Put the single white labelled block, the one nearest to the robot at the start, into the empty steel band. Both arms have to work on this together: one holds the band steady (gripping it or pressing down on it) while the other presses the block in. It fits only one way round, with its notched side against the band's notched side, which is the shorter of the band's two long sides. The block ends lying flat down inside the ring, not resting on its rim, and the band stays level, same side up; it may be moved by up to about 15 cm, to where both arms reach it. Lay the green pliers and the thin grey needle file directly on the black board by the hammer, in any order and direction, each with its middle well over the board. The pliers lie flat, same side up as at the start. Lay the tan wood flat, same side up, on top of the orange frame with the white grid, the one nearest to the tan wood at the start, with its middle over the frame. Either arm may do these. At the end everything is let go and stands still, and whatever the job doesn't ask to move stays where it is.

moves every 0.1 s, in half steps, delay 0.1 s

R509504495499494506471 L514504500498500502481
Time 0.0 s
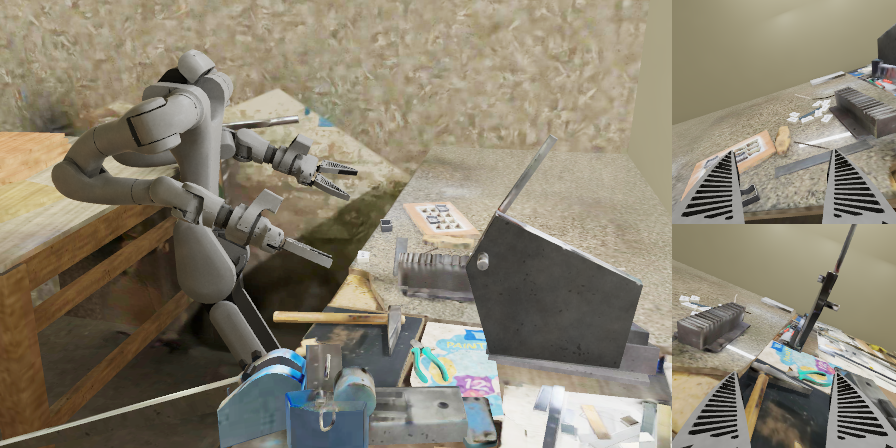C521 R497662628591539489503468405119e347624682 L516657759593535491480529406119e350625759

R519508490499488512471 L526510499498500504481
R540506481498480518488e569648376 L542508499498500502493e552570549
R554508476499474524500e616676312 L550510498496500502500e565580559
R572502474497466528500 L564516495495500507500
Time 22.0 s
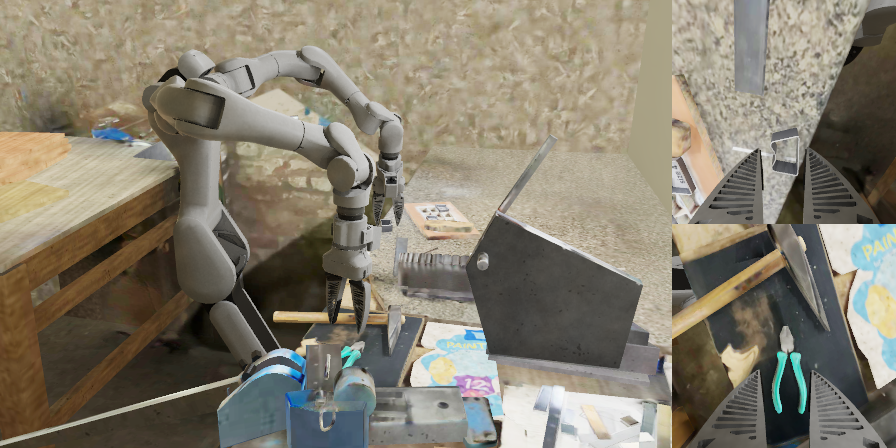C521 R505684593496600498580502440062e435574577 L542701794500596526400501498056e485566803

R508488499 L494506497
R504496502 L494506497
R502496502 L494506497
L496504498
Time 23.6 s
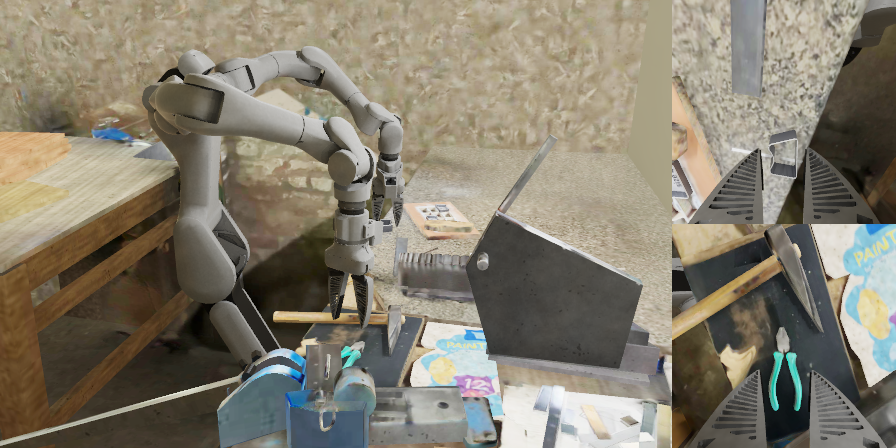C521 R507681593497600497580500440062e435572578 L542702793500597526400500498056e485566803

L500502500500500500460
L500500500500500500465
L500500500500500500465
L500500500500500500465
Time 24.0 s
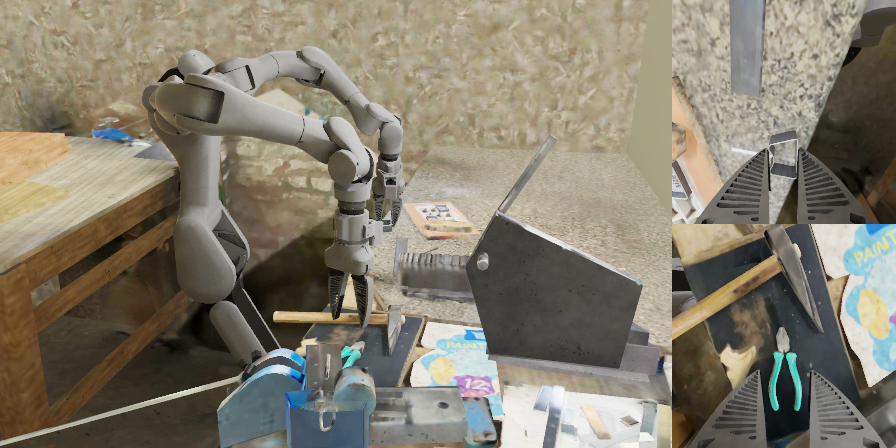C521 R507681593497600497580500440062e435572578 L541702793500597526400500498036e485566803

L500492498500502500490
L499484494
L498486478500514500490
L498490464502524498490
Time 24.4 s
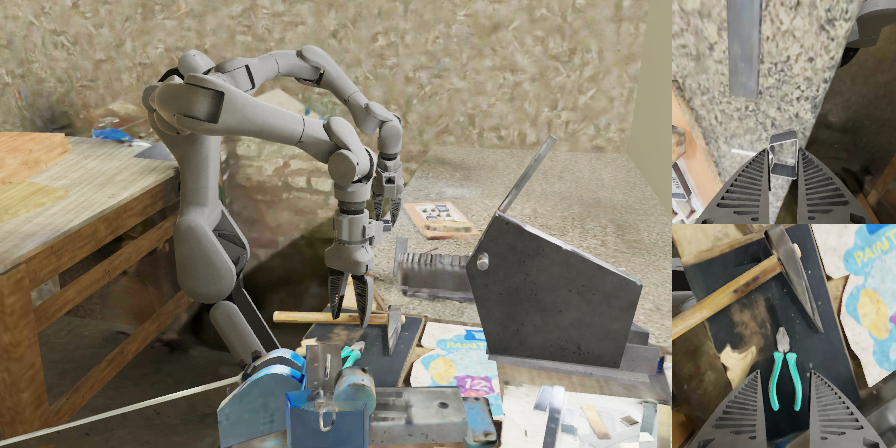C521 R507681593497600497580500440062e435572578 L540701792500597525400500501036e485565803

L496492446502532498490
L497492438500538498490
L499492442500536498490
L500492450500530498490e506478483
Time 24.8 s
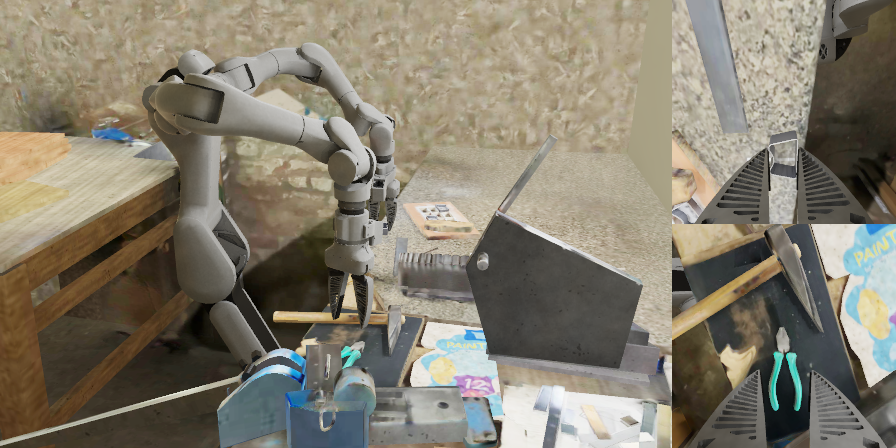C521 R507681593497600497580500440062e435572578 L538701782505597525403499522036e485563802

L503494459500524498490e506480483
L504492463500520498490
L503494473500516498490
L506494479500514496490
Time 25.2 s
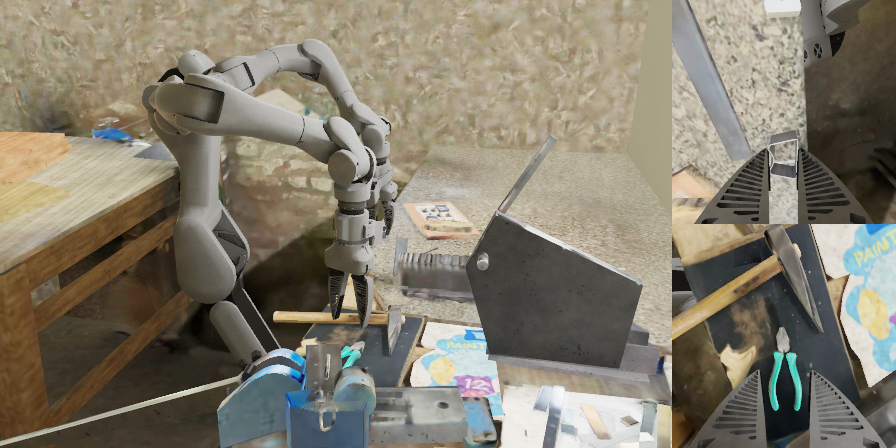C521 R507681593497600497580500440062e435572578 L536701774509597524407499537036e486561800

L506498485500510496490
L507502489502508498490
L508506495
L506508499
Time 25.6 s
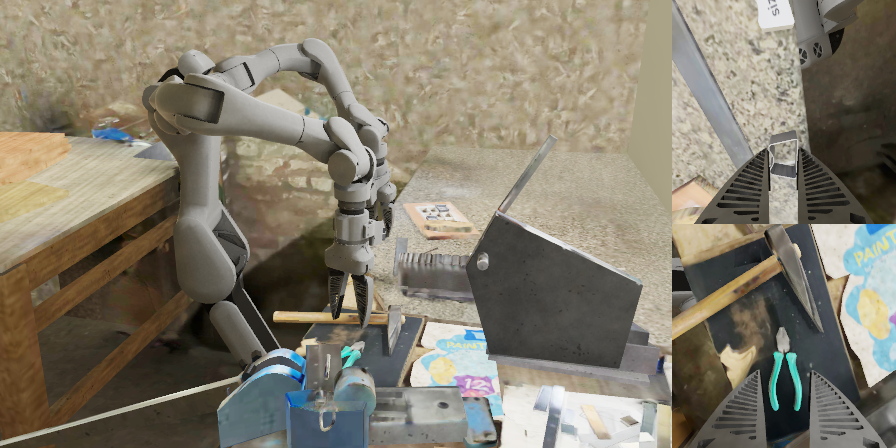C521 R507681593497600497580500440062e435572578 L536701771511597523409500542036e486561799

L508504501
L508500501
L508498501
L508498501
L508498501
L508498501
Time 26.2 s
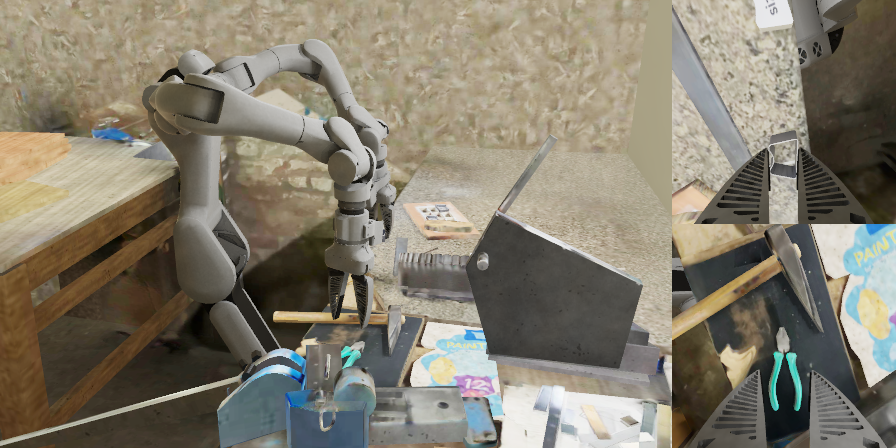C521 R507681593497600497580500440062e435572578 L536702771511597523410500543036e487561798

L506498499
hold
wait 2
R500500500500500500494 L502500500500500500517
R500500500500500500494 L500500500500500500517
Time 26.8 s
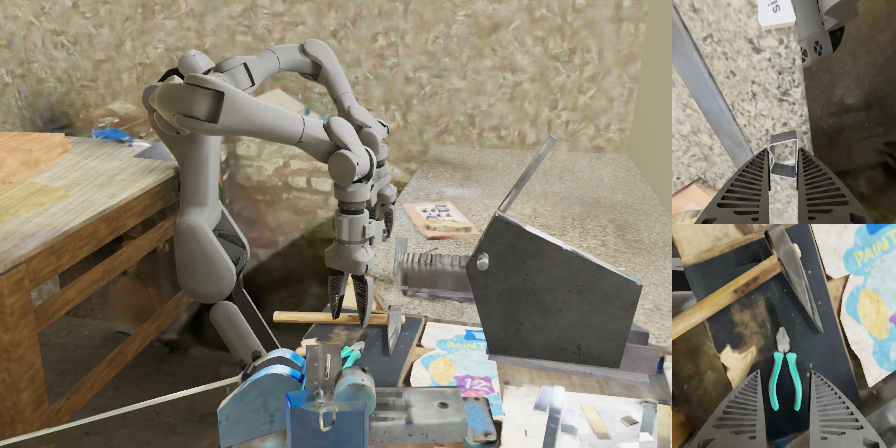C521 R507681593497600497580500440061e435572578 L537702771511597523410500543036e487561798

L500500500500500500516
hold
hold
hold
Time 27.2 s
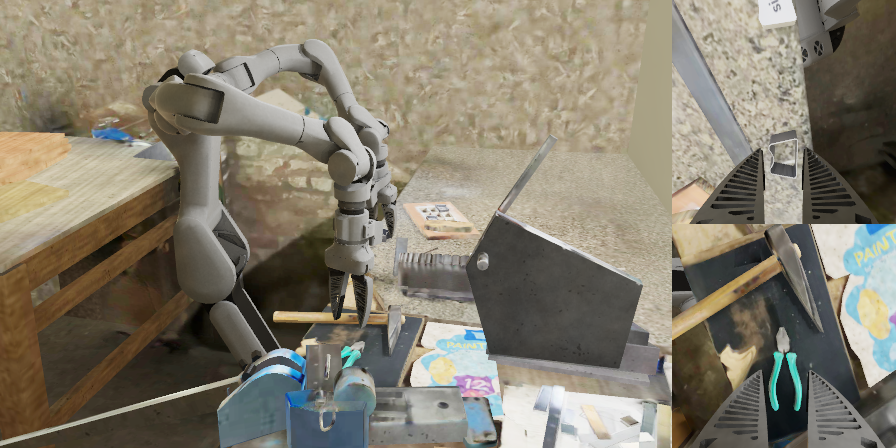C521 R507681593497600497580500440056e435573578 L537702771511597523410500543051e487561798

hold
R502502522504500498500 L500492500
R505504544508500495500 L500484500
R505506564511500493500 L500476500
R504510574515500490500 L500474502
R504512592519502488500 L498462500
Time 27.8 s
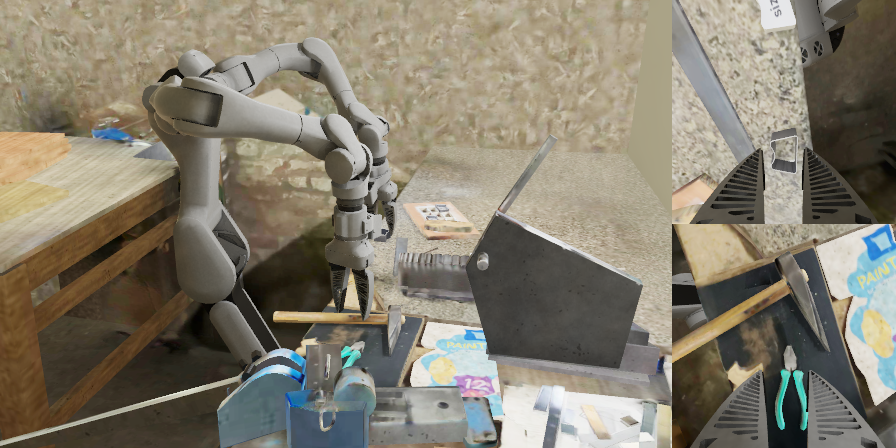C521 R509681603502600504581500441056e434574577 L537699771511597523410500543051e486559799

R506512608521502488500 L498450498498498500500
R505514612521500488500 L488450469488490499500
R505516614521500486500 L475456440480482500500
R507514620523500485500 L463472424474476501500e478494523
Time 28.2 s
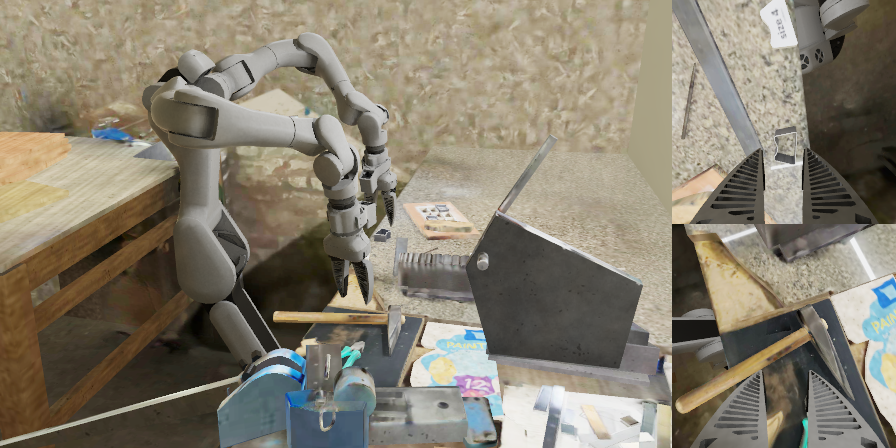C521 R511682626513598518581500441056e432580576 L536691766511598518408503540051e482556802

R507514620523500485500 L460484416470474501500
R507514618523500485500 L458488414468474502500
R507512620523498485500 L452496415468474504500
R509512620523498485500 L453504423472476505500
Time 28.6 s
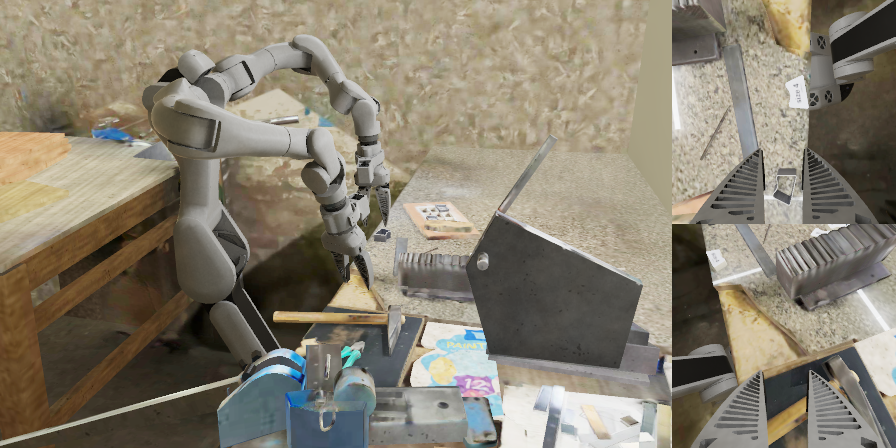C521 R514684650524591533581500442056e431584576 L529686747510600498403510522051e479557807

R507512620523500487500 L456512430476478505500
R504512610521500488500 L464526448482484504500
R503510602519498488500 L468536463489490505500
R501510582515498492500 L475538479494494505500
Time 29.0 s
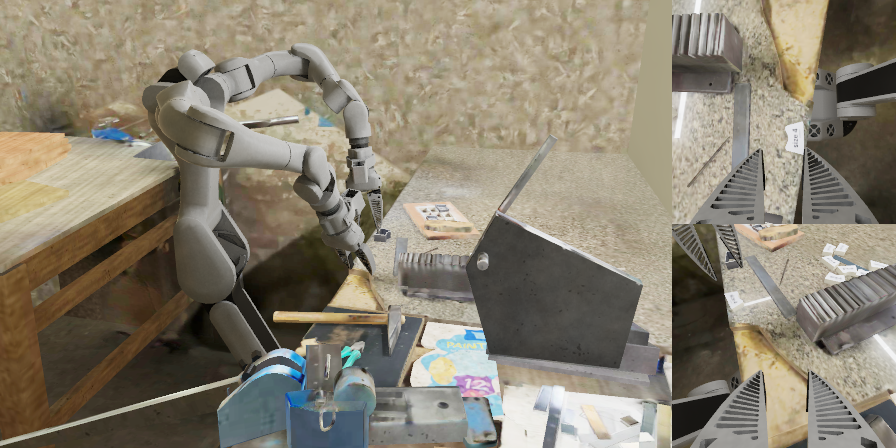C521 R517685673533582547582500442056e434587577 L523688733510598483401511508051e478563810

R499510564511500495500 L483538490e512530497
R502508550508500495500 L487530495e510524497
R499506546508500497500 L490526501
R499506526 L496512502
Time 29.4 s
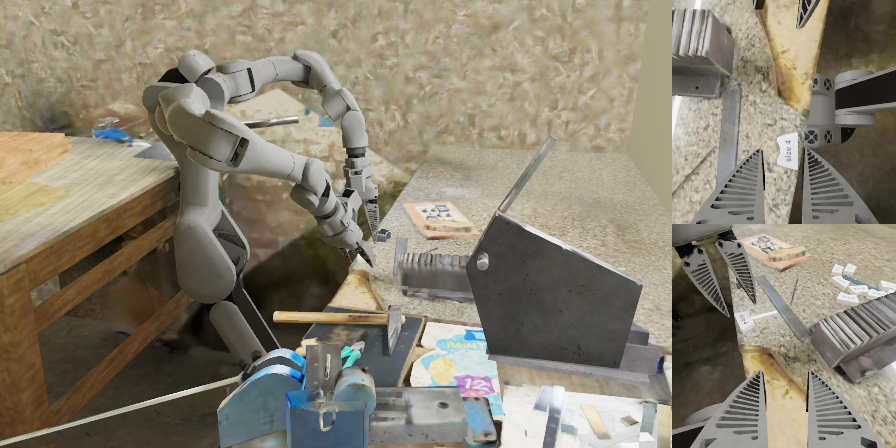C521 R518686686537576553582501443056e439589578 L521694730509598481401510506051e479568810

R499506508e500512500 L498504502
hold
R495510494
R497506494
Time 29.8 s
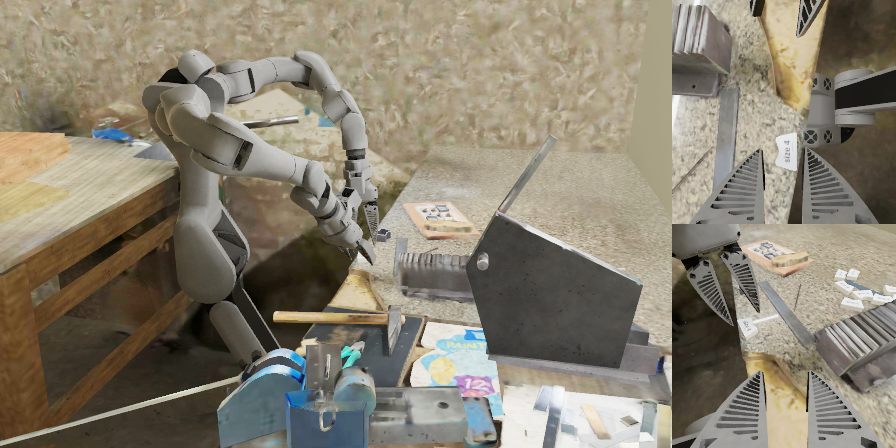C521 R518686688537575555582501443056e440591579 L520694730509598482401510506051e480568809

R499504494
R500504496
R500504496
R500504496
R500504496
R500504496
R500504496
R500504496
hold
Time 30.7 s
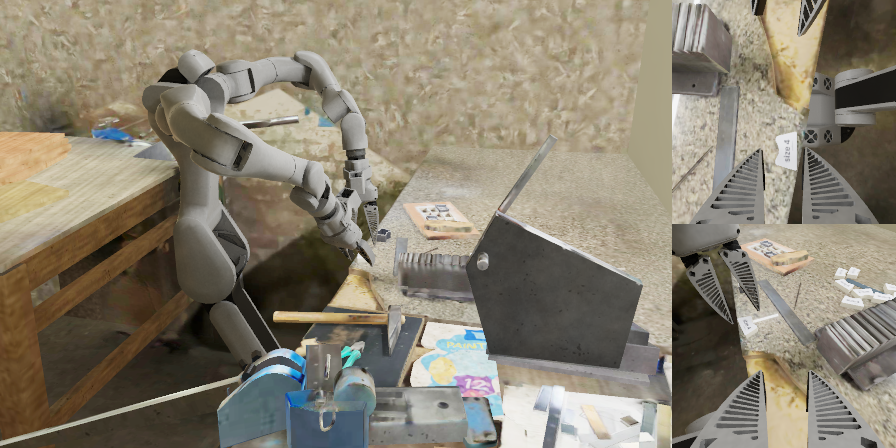C521 R517686688537575554582502443056e440591579 L521695730509598482401510506051e480569809

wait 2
L500506500
L498512498
L498520498
L498524498
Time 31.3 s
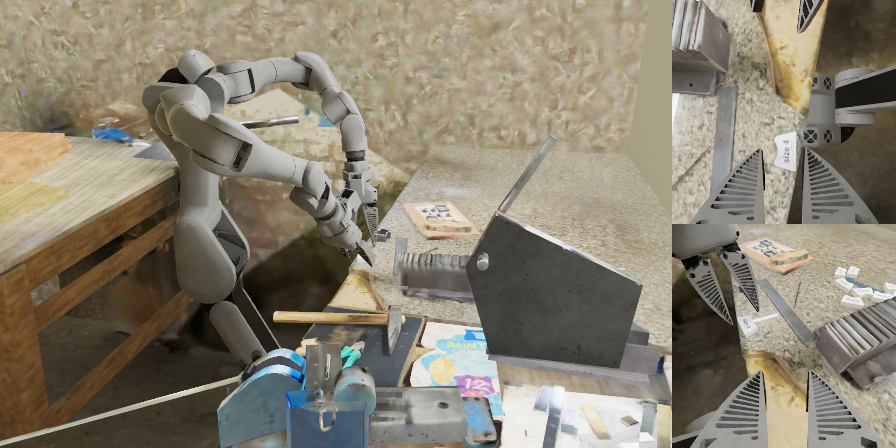C521 R517687688537576554582501443056e440591579 L520696730509598482401510506051e480569809

L500522498
L502520498
L502518498
L502516496
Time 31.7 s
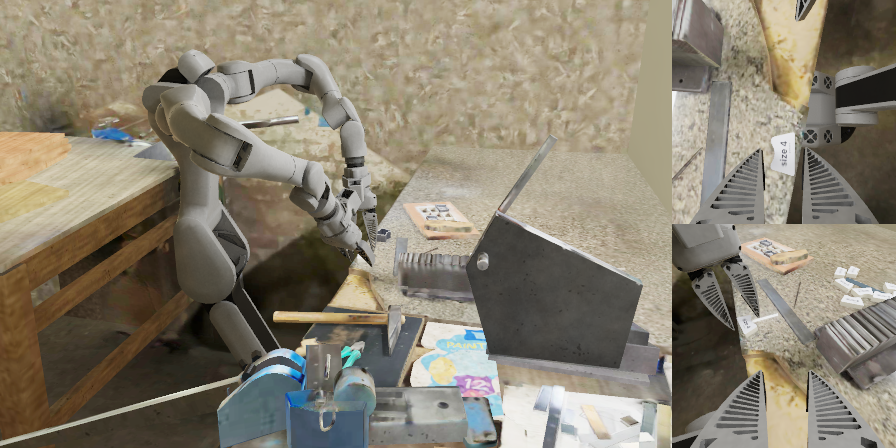C521 R517687688537576554582501443056e440591579 L520701730508598482401510506051e481571809

L502510496
L502508498
L502506498
L504504498
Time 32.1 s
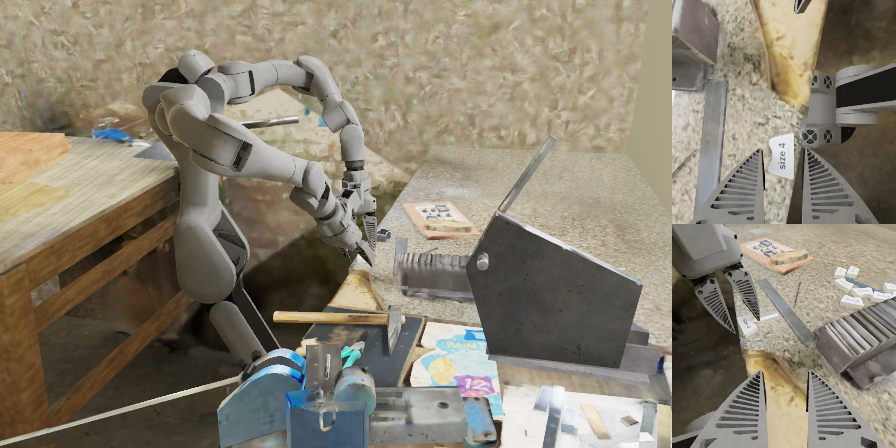C521 R517687688537576554582501443056e440591579 L520703730508598482401510506051e482573808

L504502498
hold
hold
hold
hold
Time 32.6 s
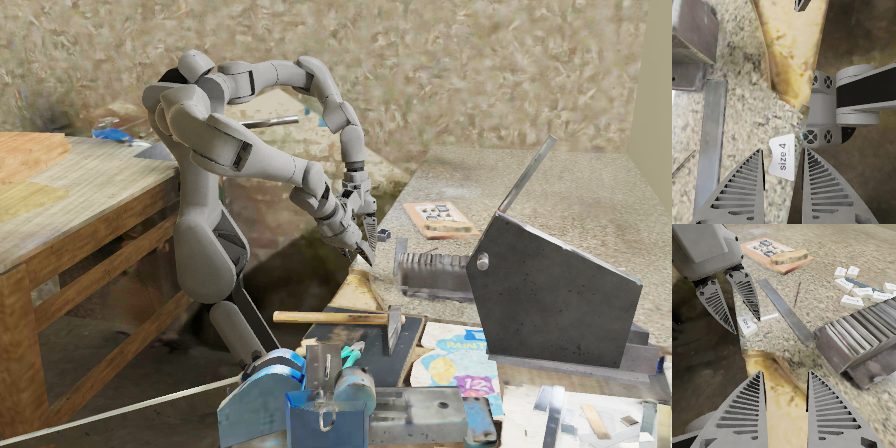C521 R517687688537576554582501443056e440591579 L520703730508598482401510506051e482573808

hold
hold
L500500500500502500460
L500500500500502500460
L498498500500500500469
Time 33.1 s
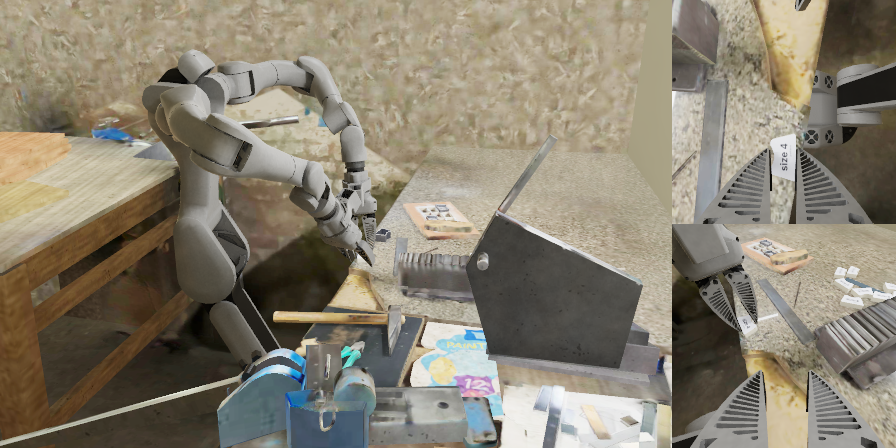C521 R517687688537576554582501443056e440591579 L520703730509598482401510506031e482573808

L498498500500500500471
L498498500500500502471
L498498500500500502471
L498490500
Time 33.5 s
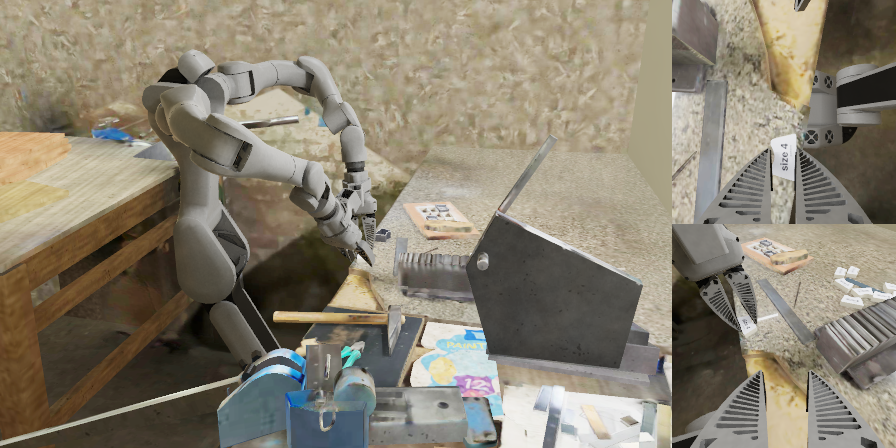C521 R517687688537576554582501443056e440591579 L520703730509598482401510507030e482573808

L498484500
R502500518504500498500 L500474502
R504502536508500495500 L501468506
R506502568513498490500 L501448510
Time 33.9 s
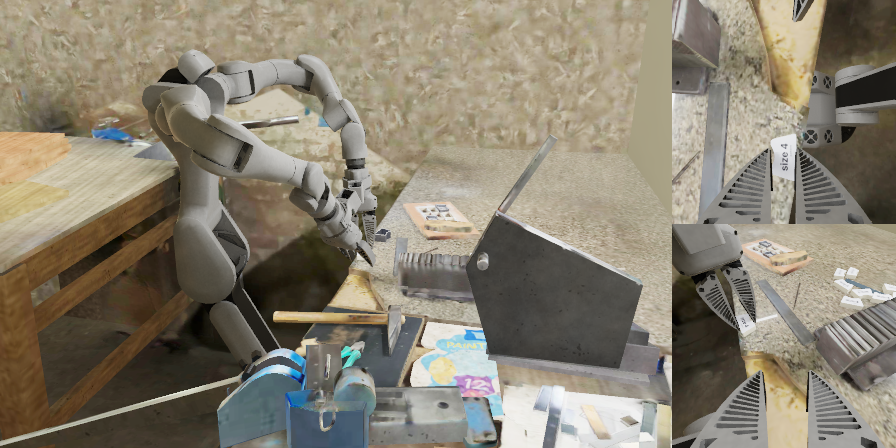C521 R518687689538575555582501442056e441592579 L520701730508598482401510507030e481571809

R506504586515498490500 L502432514
R504508606519498490500 L517432542500506502490
R505508618523498487500 L532440569502514504490
R500512625523498487500e545580543 L546460585500520504490
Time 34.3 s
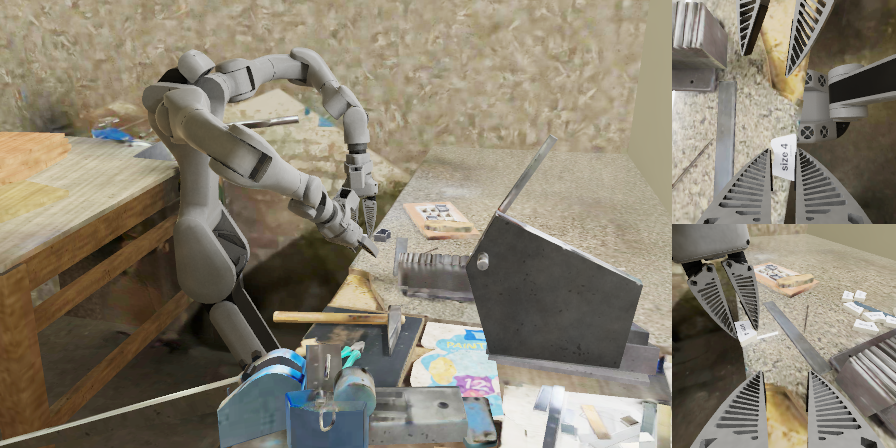C521 R521687706544564563582500443056e448598584 L520690737505598483401507511030e476566812

R500514627523498487500e538592552 L553480593501524506490
R492524626523498489500 L549490593501522508490
R494520627523498489500 L544492590501522508490
R500516625523498489500 L537496580501520508490
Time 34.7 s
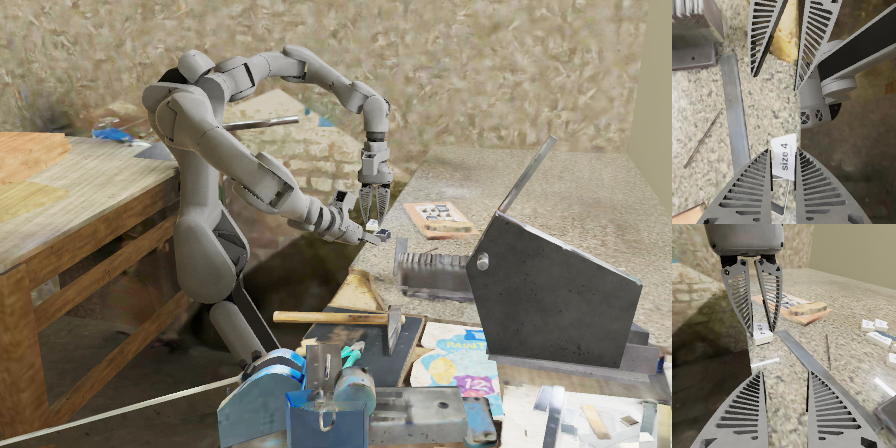C521 R524688730550549571582499443056e456614594 L530687755497599484404502528030e471565816

R503516620521498490500e511594581 L530498571503518506490
R509522602515498494500e503582576 L520500552503514506490
R508534586510498499500 L517500540501512506490
R511528565506498499500 L511500529500508504490
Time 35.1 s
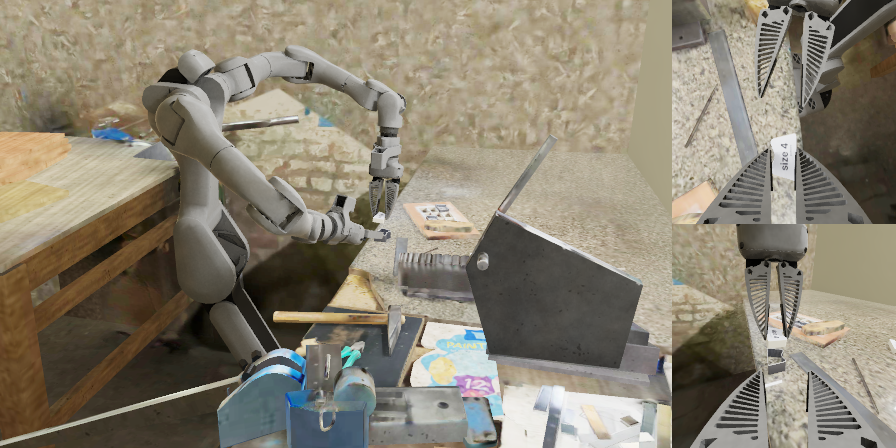C521 R528692751553536577582499443056e460630608 L535687768491599486408498539030e473565815

R512520551 L506500521500506502490e512484485
R510512533 L503498512e510478485
R507508525 L516482496
R502504516 L509488491
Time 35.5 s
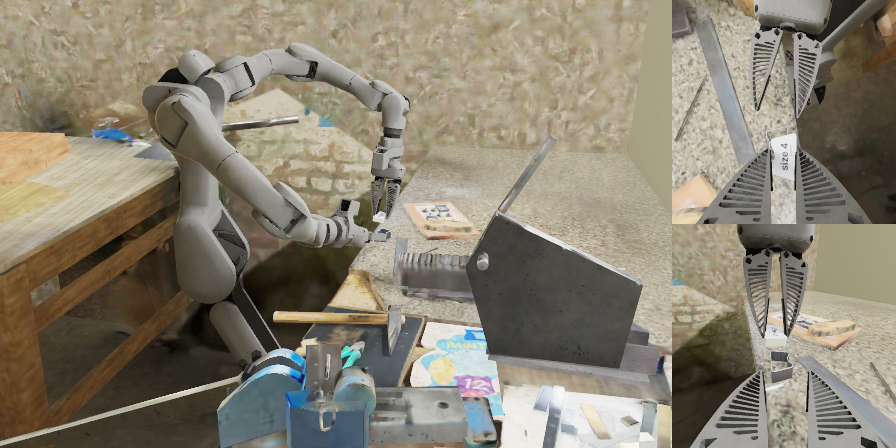C521 R531696759553535577583500444056e461635617 L536688773489599487410495542030e475563812

R497498508 L503494494
R496496504 L501496494
R498496504 L501496494
R498496504 L499496494
R498496504 L499496494
R498496504 L499496494
R498496504 L499496494
L499496494
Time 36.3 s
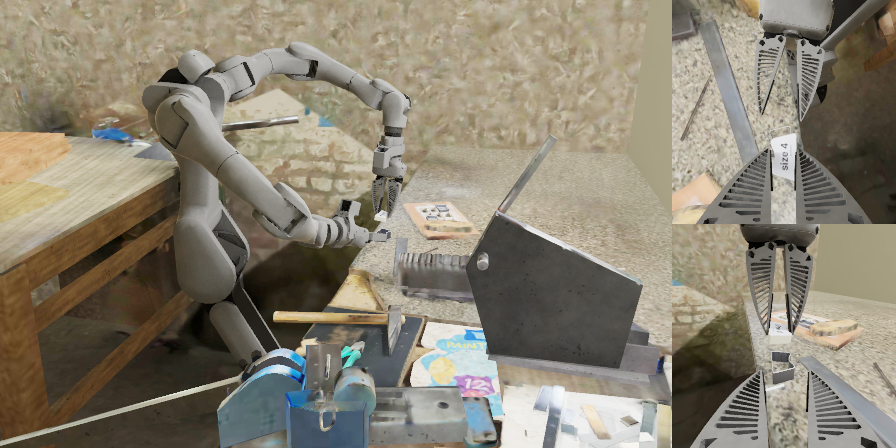C521 R531696760553535578583500444056e461636618 L537687773489599487410496543030e475563812

L502496496
hold
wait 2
R504504504 L502500500
R507508509 L500502500
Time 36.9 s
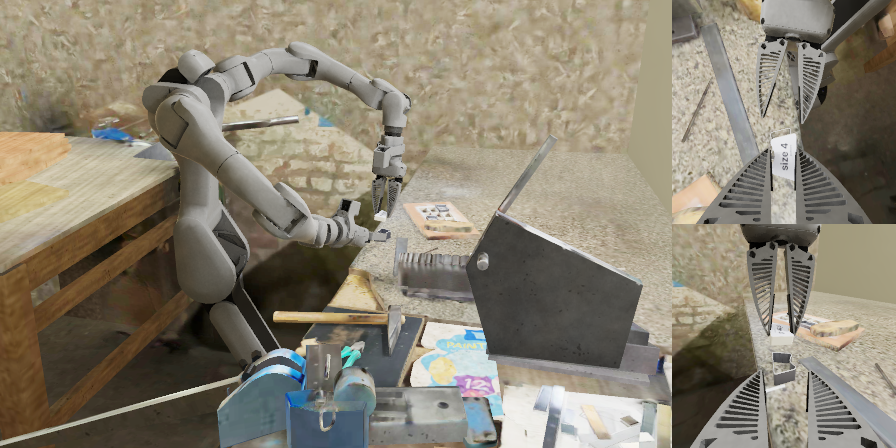C521 R531696761553534578583500444056e461636619 L537687772489598486409496542030e475563812

R508512515 L500504500
R508516521 L498506500e509486487
R508516521 L498506500e510482485
R506514519 L512494497
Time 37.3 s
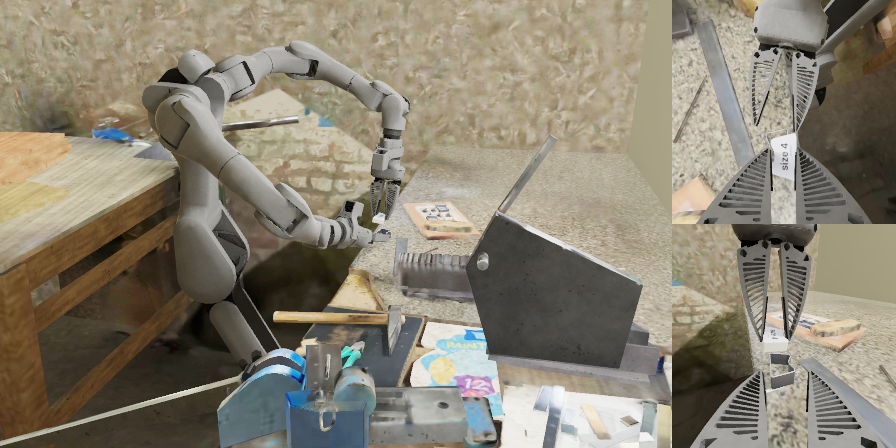C521 R534698763553534578583500444056e462637622 L536689773489598486409495542030e476562811

R506512515 L506498497
R504510514 L498504500
R503508510 L498504500
R501508508 L498504498e508486485
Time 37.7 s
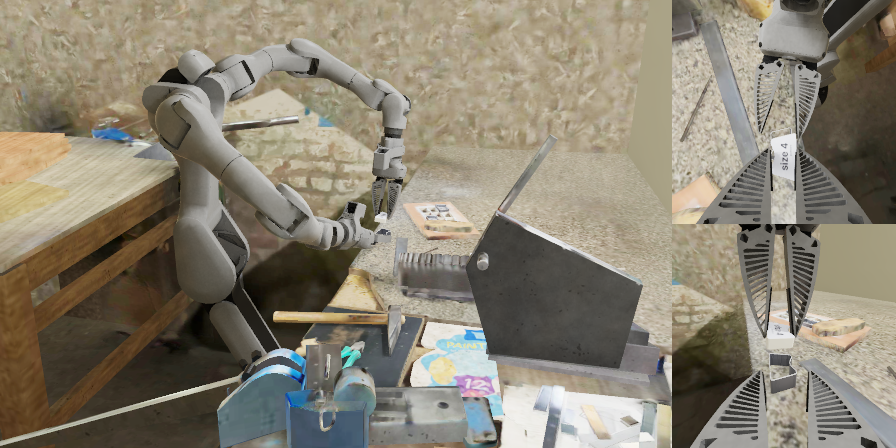C521 R535700766553534578583500444056e462639626 L537688772490599486409496542030e477560810

R501506506 L498506498e510482483
R498506504 L510494497500500498490
R498504502 L506496499
hold
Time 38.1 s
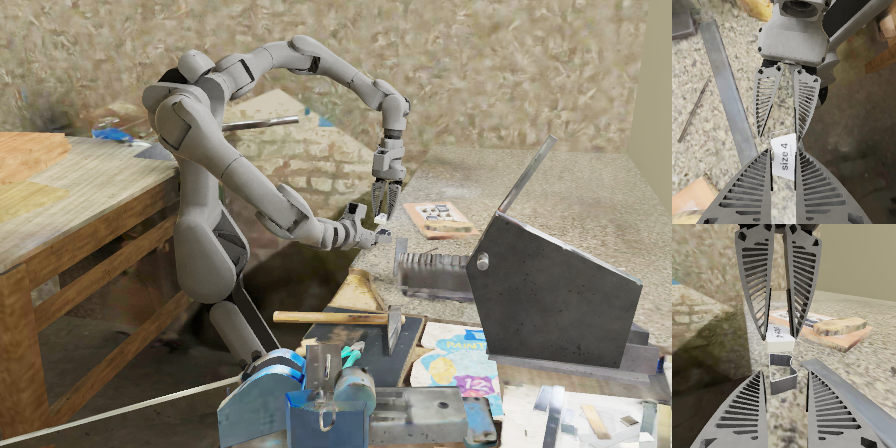C521 R536701767553534578583500444056e462639627 L537689772489598486409496542030e478558808

hold
hold
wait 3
R500500500500498500460 L500502498
R500500500500498500460 L500506498
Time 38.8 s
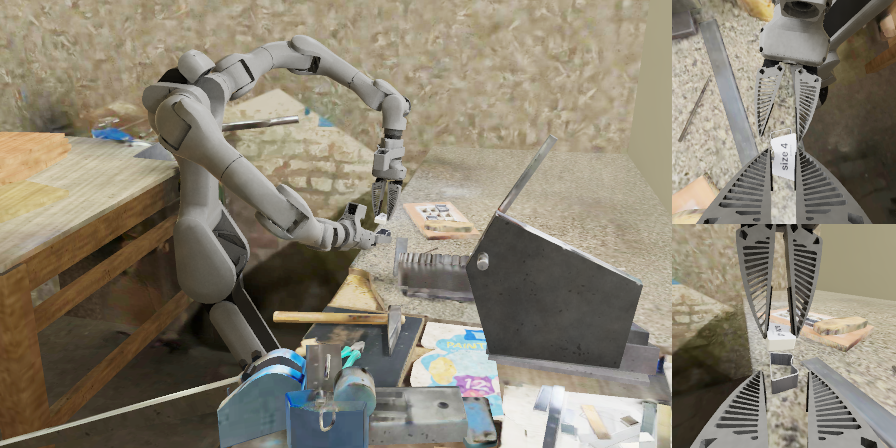C521 R536701767553534578583500444056e462639627 L537689772489598486409496542030e478558808

R502500498500500500464 L498510500
R502500498500500500464 L496514500
R504500498500500500465 L496516500e511494487
R504500498 L498516500e512492483
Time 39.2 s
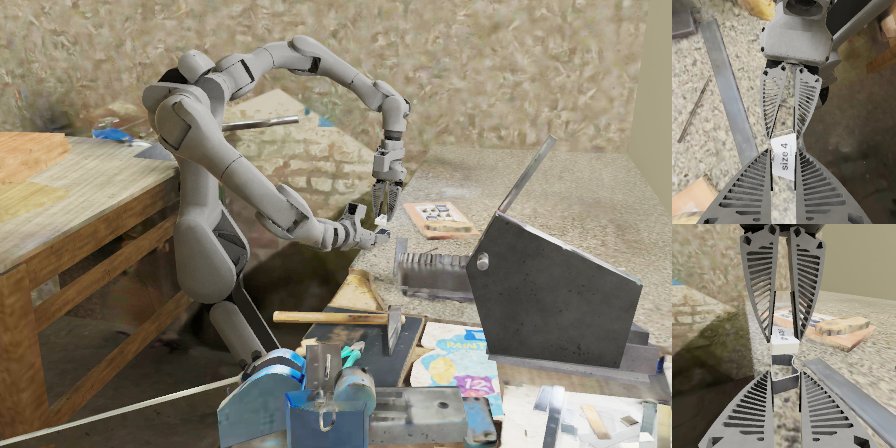C521 R535701768552534578583501445036e462639627 L536691772489598486409496541030e478559808

R504500498 L508506497
L504508498
L498512500
R502502498 L496512500
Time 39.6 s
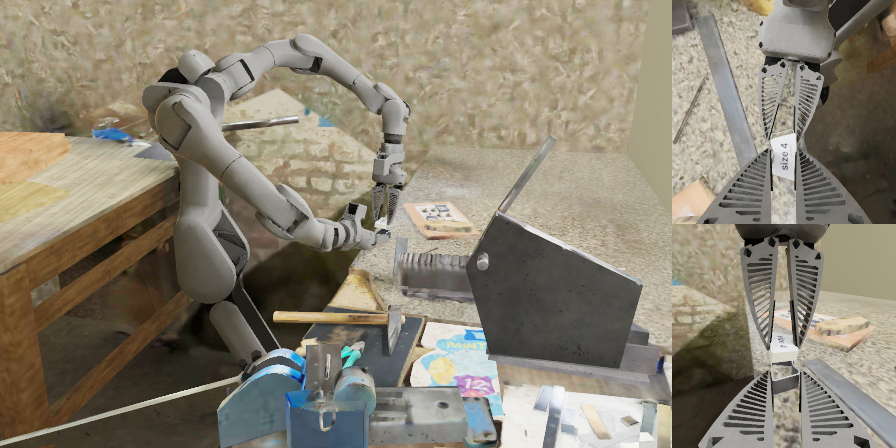C521 R535701768552534578583501445036e462639627 L537693772490598486409497542030e480558806

L496510500
L498510500
L498508502e509494487
L498506502e509492487
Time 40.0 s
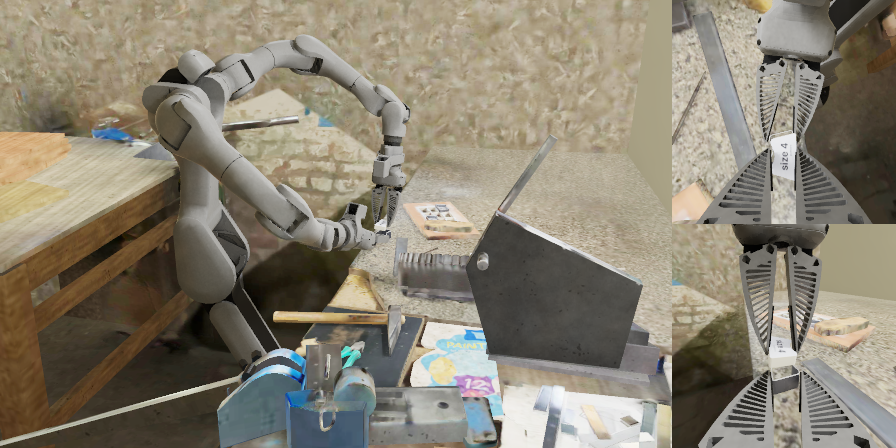C521 R536701768552534578583501445036e462639627 L536695772489598486409496541030e480558805

L506496497
L504498498
hold
hold
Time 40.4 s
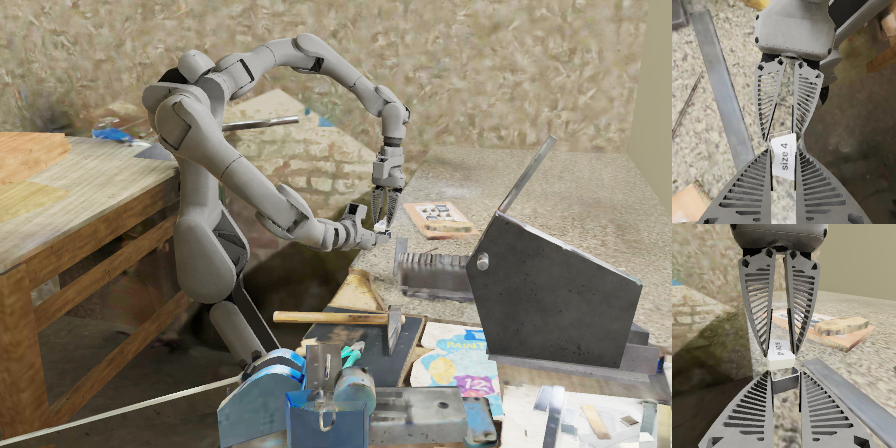C521 R536701768552534578583501445036e462639627 L536695772489598486409496542030e481558804

L502502500
L504502498500502500490
L502504498
L500506498
L500506498
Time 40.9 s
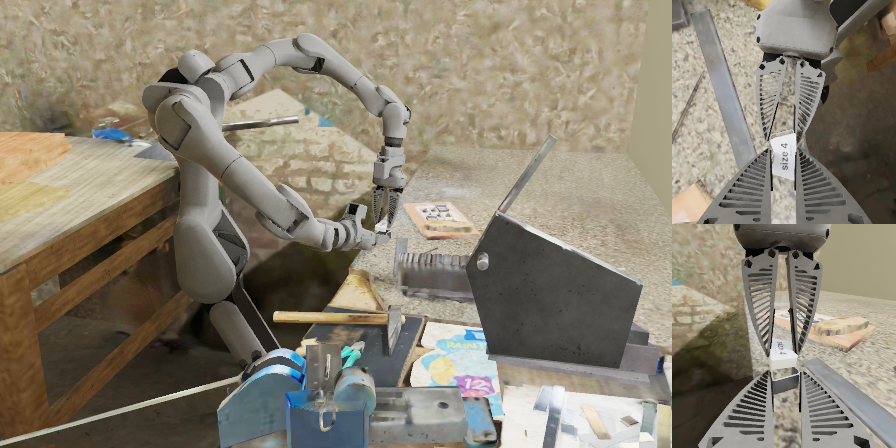C521 R536701767552534578583501445036e462639627 L537695772490598486409496542030e482558803

L500506496
L498508496
L498508498e507496489
L498508498e507496489
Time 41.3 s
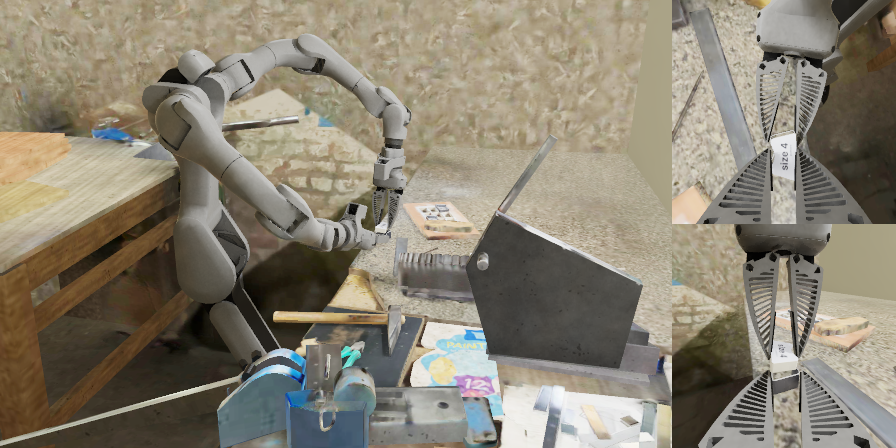C521 R536701767552534578583501445036e462639627 L537697771489598486409496542030e482558803

L506502497
L504502498
L502502498
L502502498
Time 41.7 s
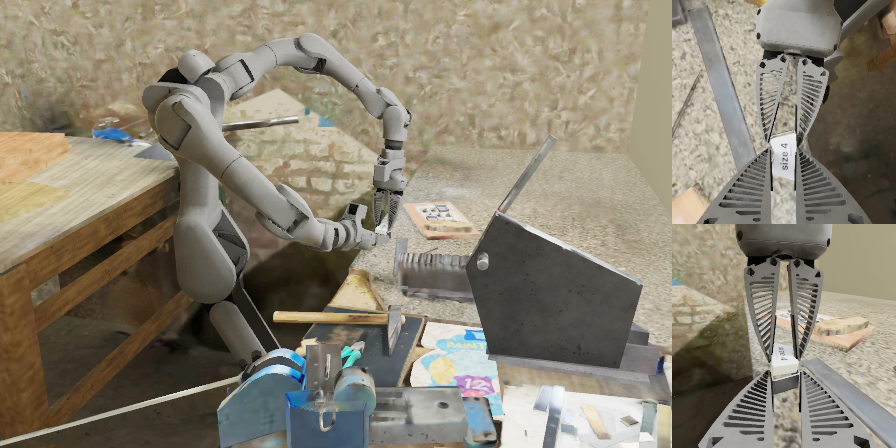C521 R536701767552534578583501445036e462639627 L537697771489598486409496542030e483558801

L502504496
L500504498
L500504498
L500504498498500496490
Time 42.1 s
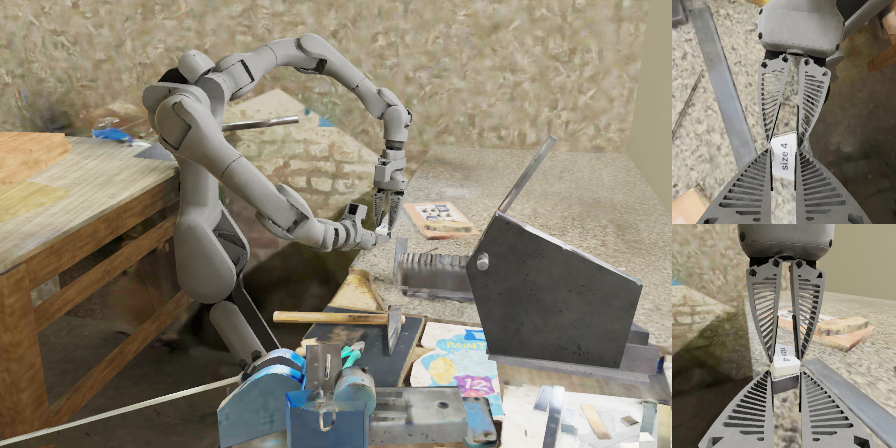C521 R536701767552534578583501445036e462639627 L538697771489598486409496542030e483558801

L498506500497500492490
L498506502497500490490
L498506502497500492490
L498504502
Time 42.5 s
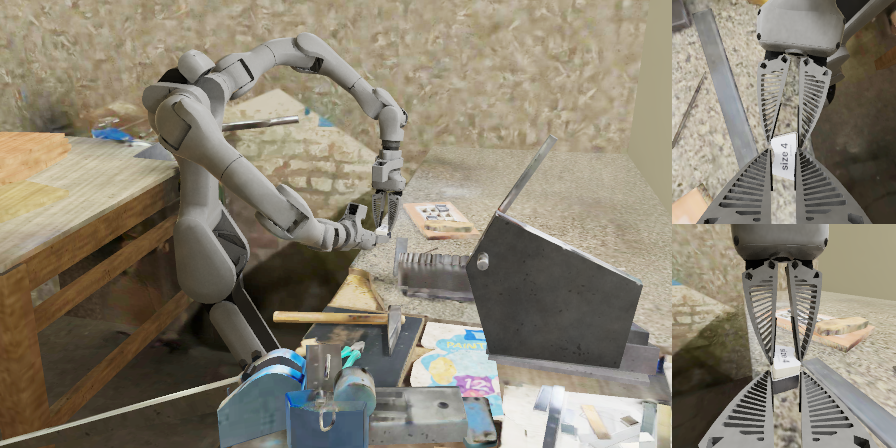C521 R536701767552534578583501445036e462639627 L538698770494599484409501542030e481557804

L498504502
L498504502
L498504502
L498504502
L498504502
L498504502
L498504502
L498504502
L498504502
L498504502
L498504502
L498504502
L498500502
L500494500502500502490
L500492502502500504490
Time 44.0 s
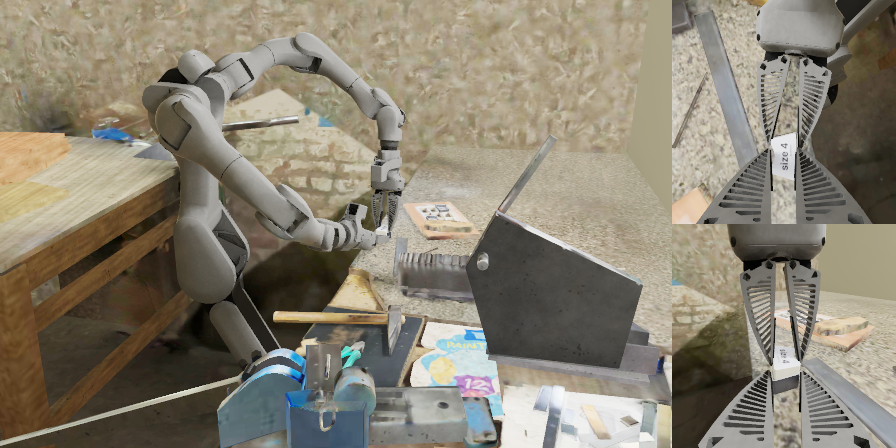C521 R536701767552534578583501445036e462639627 L538698770495598483409502542030e480557805

L500492504503500506490
L497494506503500506490
L495496507503500506490
L495496507503502506490
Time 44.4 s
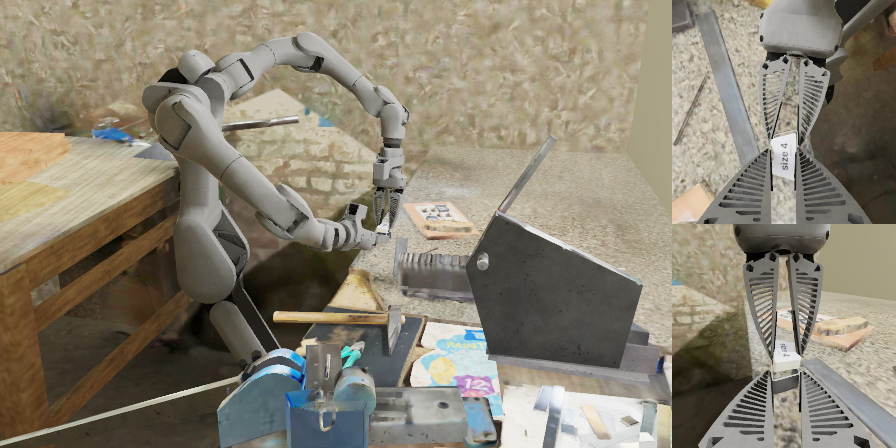C521 R536701767552534578583501445036e462639627 L538696771493599485409500542030e481557803

L496496504503502506490
L496500502
L496502500
L494502501
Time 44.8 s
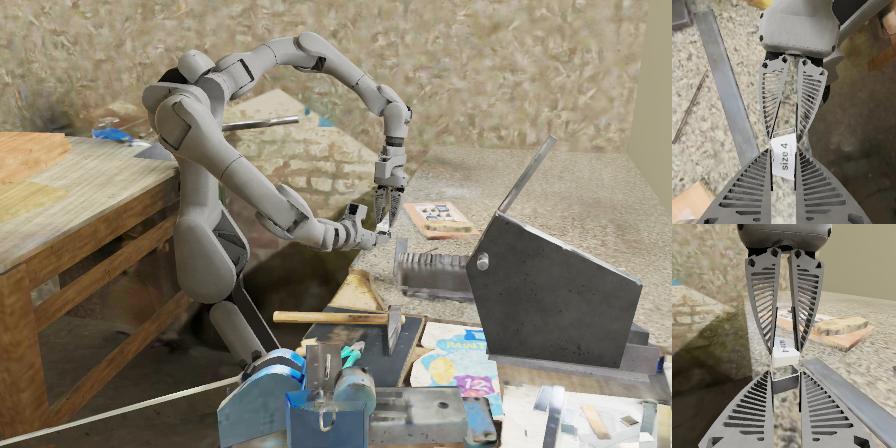C521 R536701767552534578583501445036e462639627 L538695772490599486410497542030e483557802

L494502501
L496502500
L496502500
L494502501
L494502501
L496502500
L496502500
L496502500
L496502500
L496502500
L496500500
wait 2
